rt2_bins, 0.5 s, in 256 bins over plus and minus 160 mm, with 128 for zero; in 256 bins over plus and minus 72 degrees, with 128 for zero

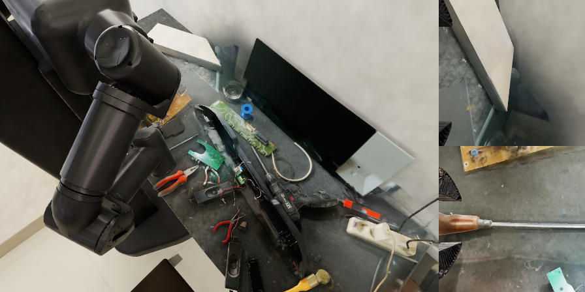R -20 -77 44, 3 25 -97, -11 -96 -26, 50. L 266 231 162, 80 -10 -59, -15 -99 -3, 105. Camera -115 -567 957, 30 35 -89, 75 -66 0

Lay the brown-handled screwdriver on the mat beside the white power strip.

0 128 130 114 128 127 128 233 128 128 128 128 128 128 0
